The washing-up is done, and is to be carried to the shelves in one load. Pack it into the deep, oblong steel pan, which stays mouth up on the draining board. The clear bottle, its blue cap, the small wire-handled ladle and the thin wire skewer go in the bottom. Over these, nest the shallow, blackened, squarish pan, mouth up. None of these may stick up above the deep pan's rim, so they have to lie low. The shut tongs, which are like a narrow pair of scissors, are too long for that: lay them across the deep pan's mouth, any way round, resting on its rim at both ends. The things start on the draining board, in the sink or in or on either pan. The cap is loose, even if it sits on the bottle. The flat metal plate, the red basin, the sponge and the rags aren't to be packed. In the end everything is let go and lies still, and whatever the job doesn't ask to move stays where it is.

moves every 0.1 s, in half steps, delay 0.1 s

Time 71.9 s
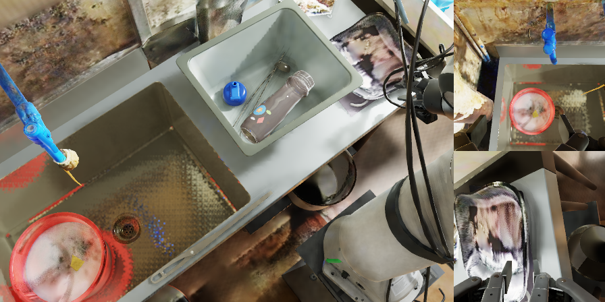C570 R601725372475581553533559426027e575571302 L395640260469586540579500561089e504595153

R492538525
R496524521503502499494
R499522518502502501495
R494522513500500500491
R496518514500500500495
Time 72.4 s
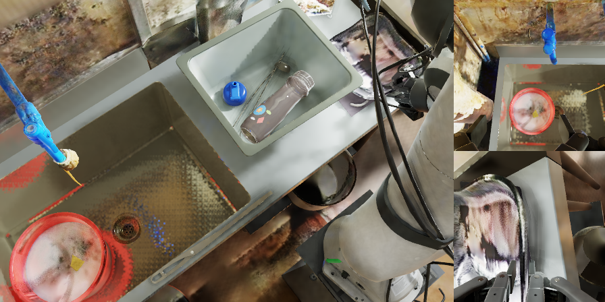C570 R599732376475581553534559427019e568575316 L395640260469586540579500561089e504595153

R500508507
R502504504
R503500502501500498492
R502502501501498498492
R501502503500500500487
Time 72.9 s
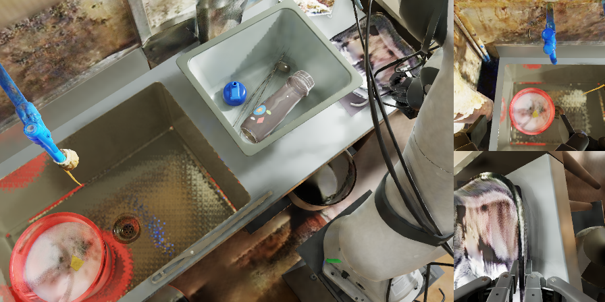C570 R598734377475581553534558426011e566577319 L395640260469586540579500561089e504595153

R500500504502500501491
R500500504502500501491
R501500503502500501491
R499482502
R499466502
R496440502
